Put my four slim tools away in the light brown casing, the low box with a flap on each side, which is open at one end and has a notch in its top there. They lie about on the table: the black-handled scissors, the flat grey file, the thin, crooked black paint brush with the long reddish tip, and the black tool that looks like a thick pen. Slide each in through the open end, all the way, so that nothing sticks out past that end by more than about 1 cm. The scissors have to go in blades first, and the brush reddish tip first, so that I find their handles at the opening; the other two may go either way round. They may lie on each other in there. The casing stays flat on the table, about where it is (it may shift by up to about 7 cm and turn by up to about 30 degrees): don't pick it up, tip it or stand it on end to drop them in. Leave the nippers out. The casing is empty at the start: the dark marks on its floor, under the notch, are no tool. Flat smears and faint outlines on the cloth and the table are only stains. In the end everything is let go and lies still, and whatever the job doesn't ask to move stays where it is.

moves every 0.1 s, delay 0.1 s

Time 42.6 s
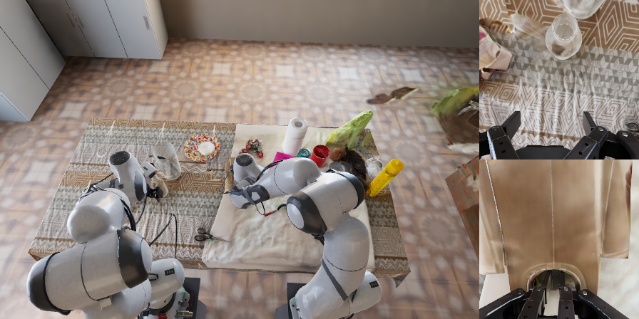C557 R509806393501600500600499507017e560659325 L403772372500600500600500508088e432639277

R499503500
R499503499
R500503499
R500503498
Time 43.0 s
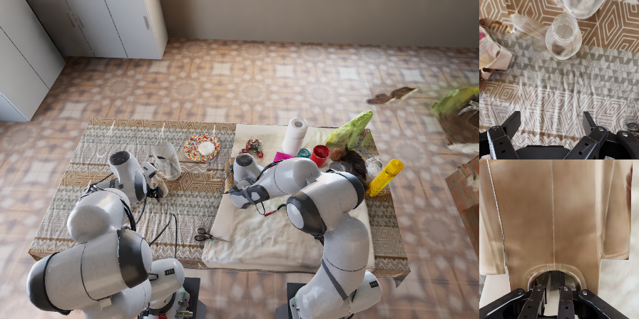C557 R509806393501600501600499508017e560659324 L403772372500600500600500508088e432639277

R500503498
R500503498
R500503498
R500503498
R500503498
R500503498
R500503498
R500503498
R500503498
R500503498
R500503498
R500503498
R500490498
R500477497
R502461497499500501500
R504445496499498501500
R516446494499491500521
R528453492499484499521
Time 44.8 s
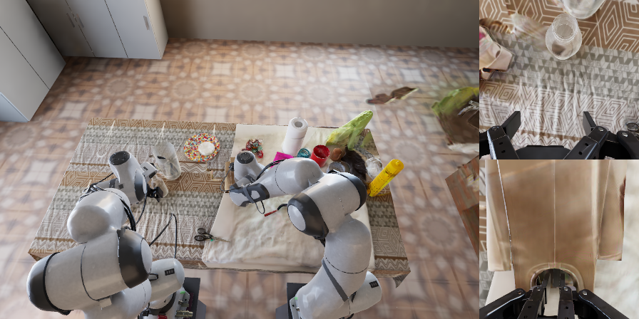C557 R508799395499600501599501511020e562656322 L403772372500600500600500508088e432639277

R539467490499479499519
R546480486498476499510
R547487485498475499500
R545488485498474499500
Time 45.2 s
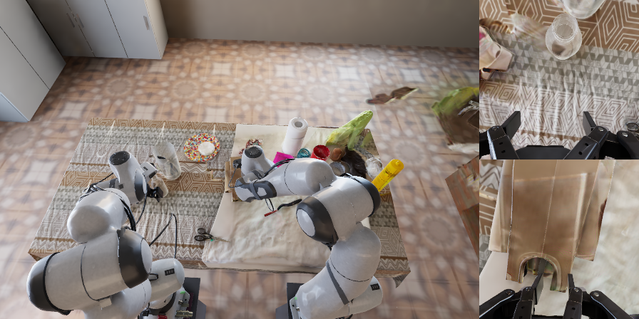C557 R520794396500600501594500534039e566652317 L403772372500600500600500508088e432639277

R541488486499474500500
R539487488500474500500
R539486489500474501500
R539486489500474501500
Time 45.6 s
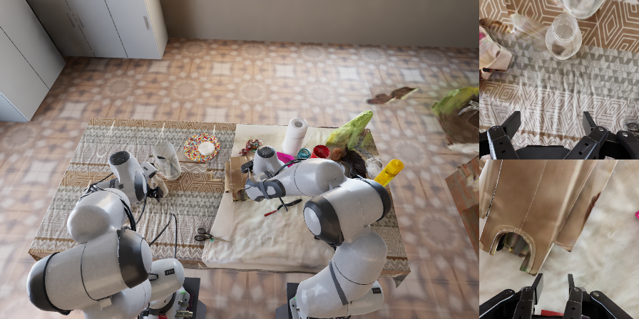C557 R532795394500600499581500559039e571651316 L403772372500600500600500508088e432639277

R539486490501474501500
R539487490501474501500
R539487490501474500500
R539487490501474500500
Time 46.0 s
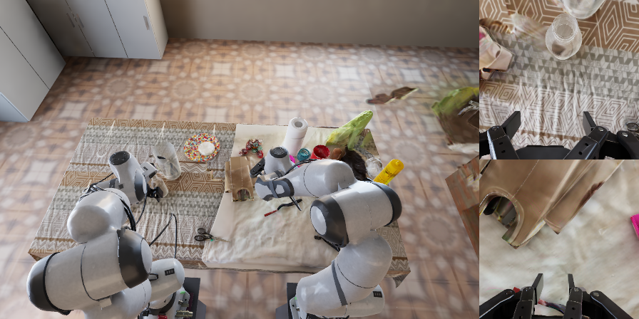C557 R544795394500600499562501579039e575649314 L403772372500600500600500508088e432639277

R538487490501474500500
R538488491501474500500
R538488491501474501500
R538488491501474501500
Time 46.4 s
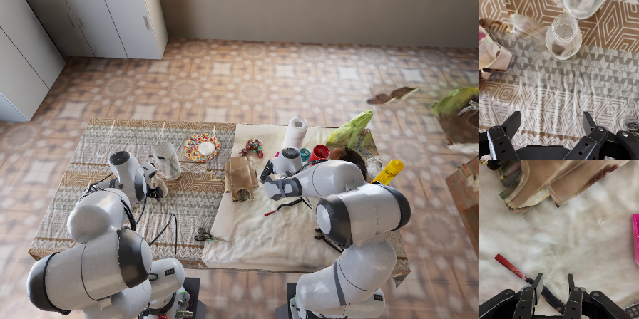C557 R555795394500600499537501593039e578648312 L403772372500600500600500508088e432639277

R538488492501475501500
R538488492501475500500
R538488492501474500500
R538488492501474500500
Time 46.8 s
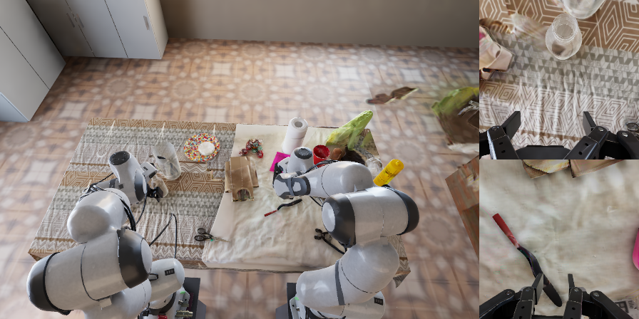C557 R567795393500600498511502599039e581648311 L403772372500600500600500508088e432639277

R537491493502474500500
R533492493502476500500
R523493493501482500500
R517496493501484500500
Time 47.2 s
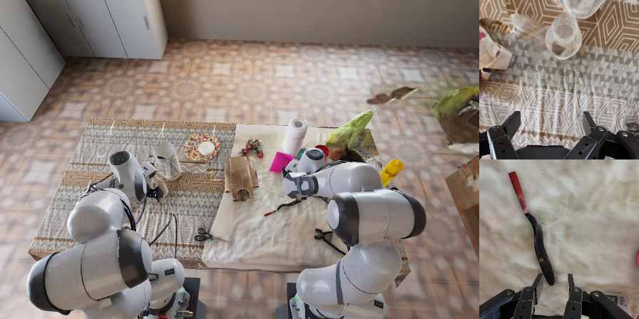C557 R577796392500600499486501599039e584647311 L403772372500600500600500508088e432639277

R512499494501485500500
R510502495501486500500
R509502496501488500500
R507503497501490499500
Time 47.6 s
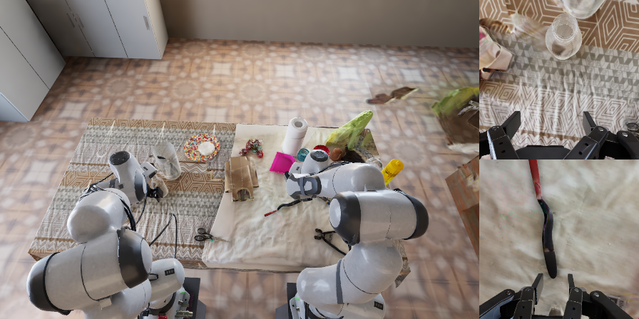C557 R580797392499600499472501596039e585648311 L403772372500600500600500508088e432639277

R506504498501491499500
R505504498501492499500
R505505498501492499500
R505503498501493499500
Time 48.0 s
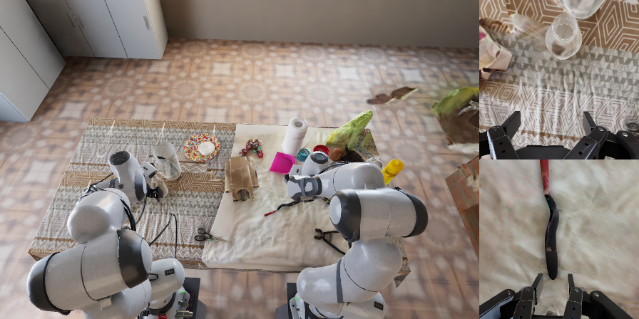C557 R580800392499600499463500593039e586649313 L403772372500600500600500508088e432639277

R505500498501496499500
R505497498
R505495498
R505494499
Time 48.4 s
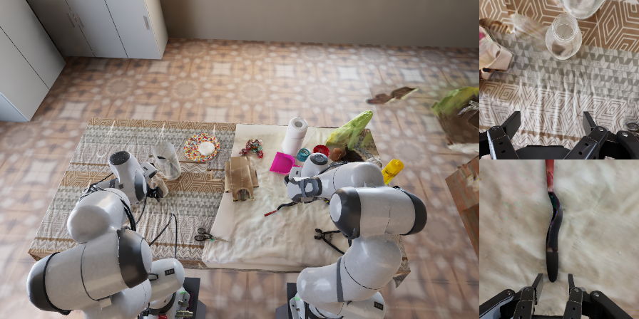C557 R580802391499600499461500592039e587649314 L403772372500600500600500508088e432639277

R505494498
R504494498
R502494498
R500494498
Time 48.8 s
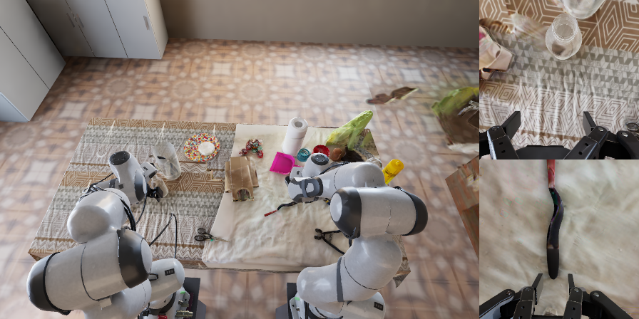C557 R582802392500600500460500592039e587649314 L403772372500600500600500508088e432639277

R499495498
R499496498
R499498498
hold
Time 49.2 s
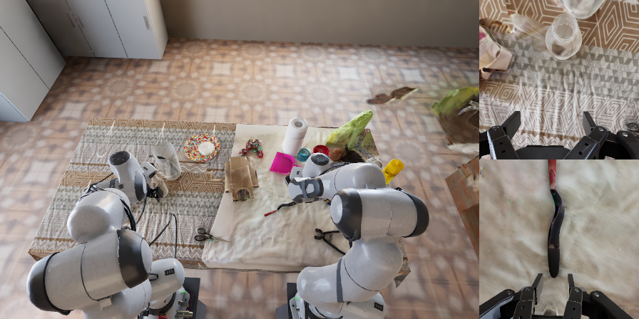C557 R581800391500600501460500592039e587649313 L403772372500600500600500508088e432639277

hold
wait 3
R502508500
R503516500
R503518501
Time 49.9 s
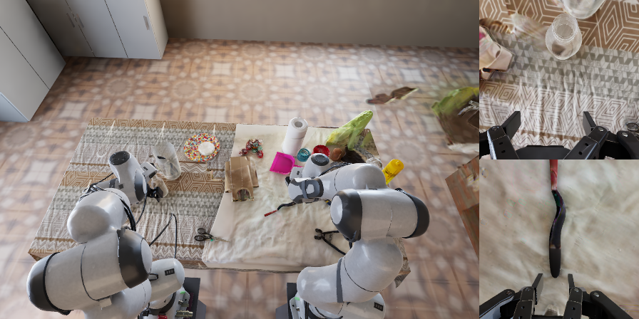C557 R582800391500600500459500591039e587649313 L403772372500600500600500508088e432639277

R502520502
R501518504
R500516505
R499512506
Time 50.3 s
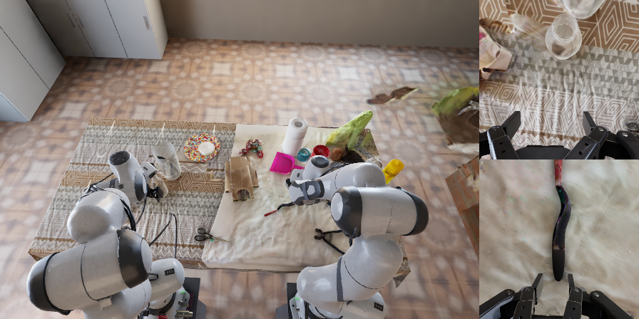C557 R582804390500600499459501591039e588650314 L403772372500600500600500508088e432639277

R499509506
R499507506
R499506507
R499506507
R499506507
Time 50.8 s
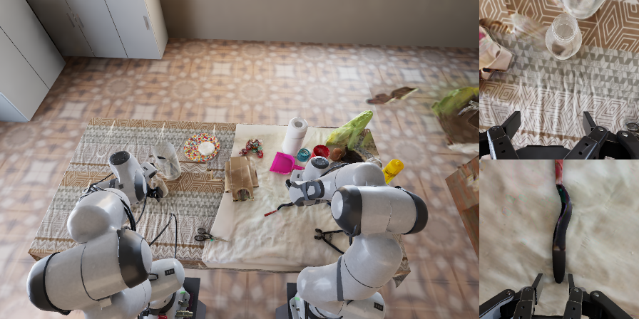C557 R583805390500600500459500591039e588651316 L403772372500600500600500508088e432639277

R499506506500501500462
R499505505500501500462
R499503504500501500465
R499501503500500500474
